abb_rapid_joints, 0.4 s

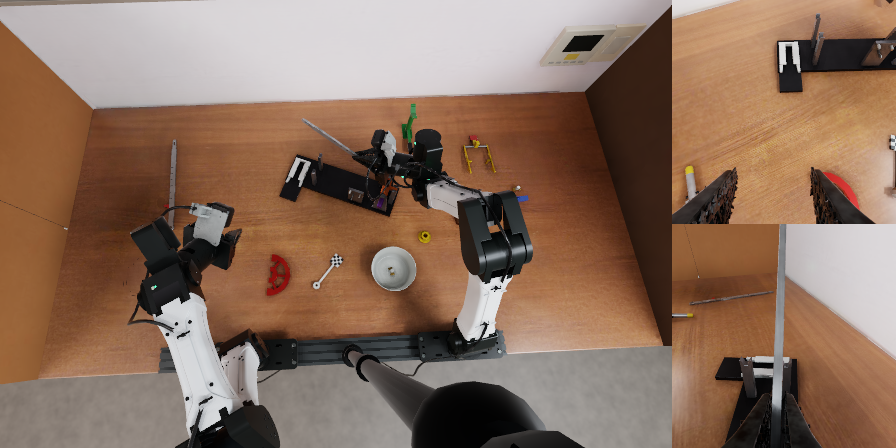R joints 10 121 66 35 -57 -17, 469 -23 153, 36 91 -19, 93 -37 0, 5. L joints 27 58 49 -47 35 40, 268 274 221, 67 -31 -67, -42 -91 0, 39. Camera 29 56 949, 31 -2 -95, -5 -100 0
T_ROB_R: MoveAbsJ [9.7,121.3,65.8,35.5,-56.9,-16.8], vmax, fine, tool0;
T_ROB_R: g_MoveTo 4.8;
T_ROB_L: MoveAbsJ [26.5,58.3,49.0,-46.6,35.2,40.3], vmax, fine, tool0;
T_ROB_L: g_MoveTo 39.1;

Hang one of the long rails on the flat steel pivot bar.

T_ROB_R: MoveAbsJ [11.9,120.4,72.4,15.3,-50.4,-26.9], vmax, fine, tool0;
T_ROB_R: g_MoveTo 0.0;
T_ROB_L: g_MoveTo 39.5;
